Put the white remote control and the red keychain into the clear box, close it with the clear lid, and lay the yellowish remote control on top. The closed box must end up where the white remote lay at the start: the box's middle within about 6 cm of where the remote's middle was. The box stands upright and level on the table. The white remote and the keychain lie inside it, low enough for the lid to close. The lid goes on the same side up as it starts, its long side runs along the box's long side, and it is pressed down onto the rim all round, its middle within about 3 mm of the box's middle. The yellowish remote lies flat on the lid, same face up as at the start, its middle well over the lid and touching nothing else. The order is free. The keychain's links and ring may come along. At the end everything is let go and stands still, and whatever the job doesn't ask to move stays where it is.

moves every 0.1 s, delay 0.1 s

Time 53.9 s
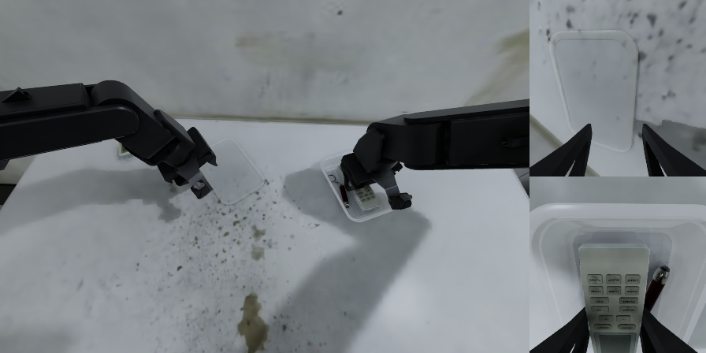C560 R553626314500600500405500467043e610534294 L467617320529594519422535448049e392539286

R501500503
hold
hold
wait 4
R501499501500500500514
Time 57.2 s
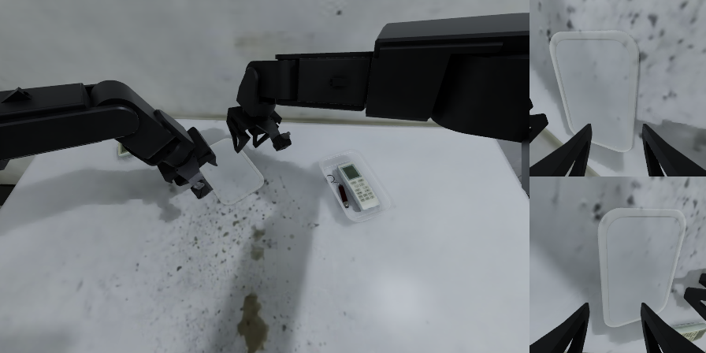C560 R489617335474595482422468447050e564539312 L467617320529594519422535448049e392539286

R500502497
R499501497
R499501497
R499501497
R500501498
hold
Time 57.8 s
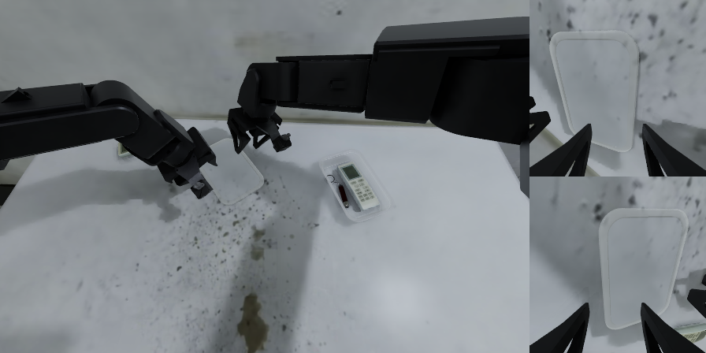C560 R489618335473595481421467447050e564540311 L467617320529594519422535448049e392539286

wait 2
R498502499 L501502502
R495505497500499500500 L502506503
R494508496 L502509504
R493509496 L503512501
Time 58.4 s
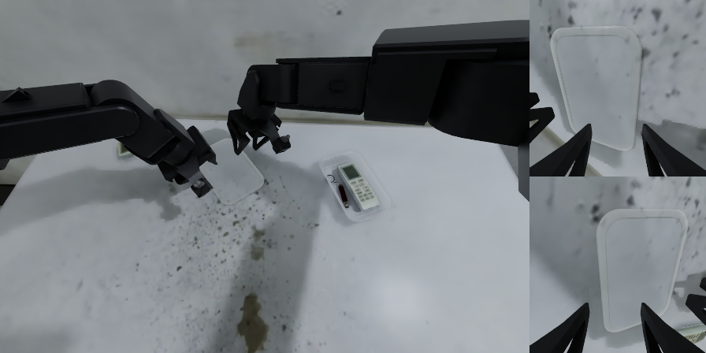C560 R488619335472594481422466448050e564541311 L466618321529594520422535448049e392539286

R495508498501498499500 L505512499
R496508499 L506511500
R497507500 L505509500
R499508499 L504510499
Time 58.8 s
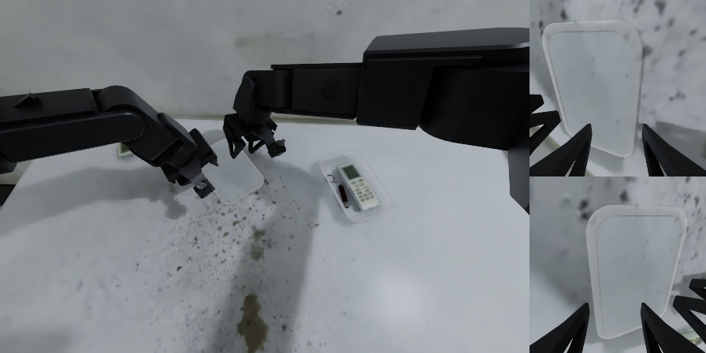C560 R486621334472594480422465447050e562543311 L467621322529594520423535447049e393541287

R500509500 L504510499
R501506500 L503508498
R500504501 L504505498
R500502500 L504503498
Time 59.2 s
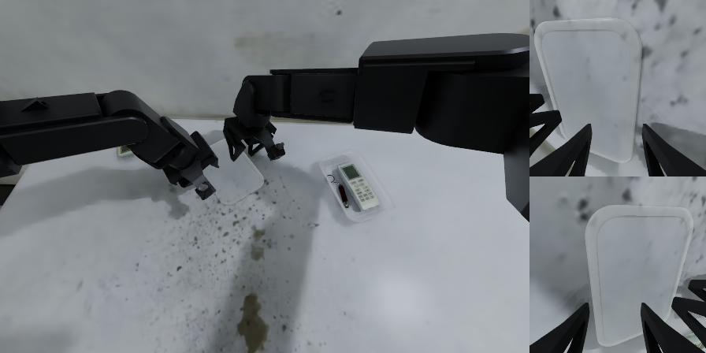C560 R486623333472594480422465447050e561544311 L467623322529594520423535447049e393542287

L504503499
L504503498
L504503499
L503503499
L501501499
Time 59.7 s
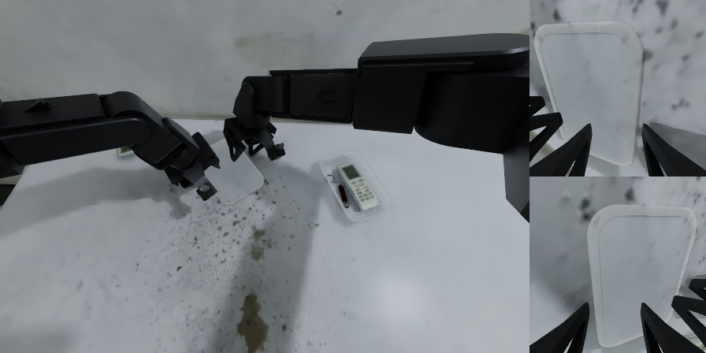C560 R486624334473594481422466447050e561544311 L467623322529594520422535448049e394542288

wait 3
L501500500
R499500500 L501501500
R499501500 L502503500
R498503500 L502504501
R499503501 L502503502
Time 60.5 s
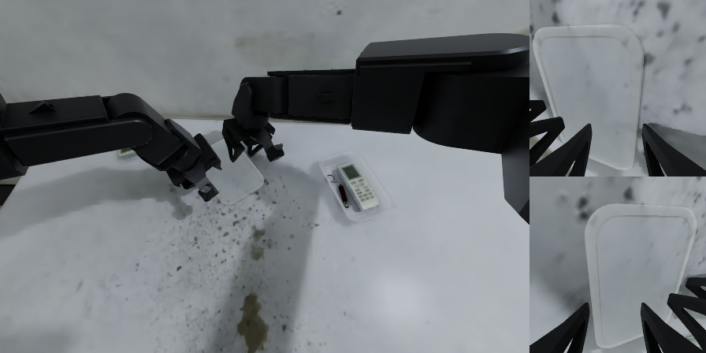C560 R485624333473594481423467446050e560544311 L468624321529594519422535448049e394543288

R500502501 L501502502
hold
R501500502
R501500501500500500492 L500499501500499501492
